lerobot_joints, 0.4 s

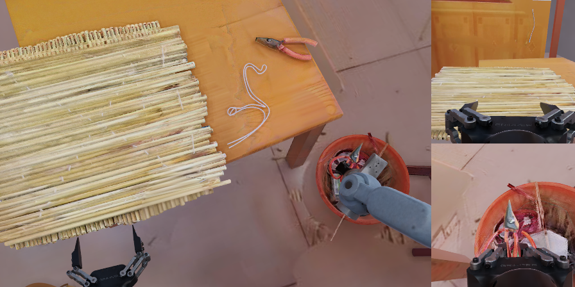R joints -37 55 -33 51 118 13 33, 446 -425 138, 38 -30 -87, -82 -54 -17, 19. L joints 96 -79 -34 -127 -10 13 4, 420 216 569, 95 -13 -27, -14 -99 0, 104. Camera 196 77 1530, 31 -12 -94, -36 -93 0
{"right_j1.pos": -36.7, "right_j2.pos": 55.4, "right_j3.pos": -33.3, "right_j4.pos": 51.2, "right_j5.pos": 118.2, "right_j6.pos": 13.0, "right_j7.pos": 33.4, "right_grip.pos": 18, "left_j1.pos": 95.9, "left_j2.pos": -79.1, "left_j3.pos": -33.9, "left_j4.pos": -127.1, "left_j5.pos": -10.2, "left_j6.pos": 13.1, "left_j7.pos": 4.1, "left_grip.pos": 100}

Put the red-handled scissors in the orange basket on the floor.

{"right_j1.pos": -35.9, "right_j2.pos": 57.6, "right_j3.pos": -33.4, "right_j4.pos": 46.2, "right_j5.pos": 118.1, "right_j6.pos": 11.6, "right_j7.pos": 31.1, "right_grip.pos": 0, "left_j1.pos": 95.9, "left_j2.pos": -79.1, "left_j3.pos": -33.9, "left_j4.pos": -127.1, "left_j5.pos": -10.2, "left_j6.pos": 13.1, "left_j7.pos": 4.1, "left_grip.pos": 100}
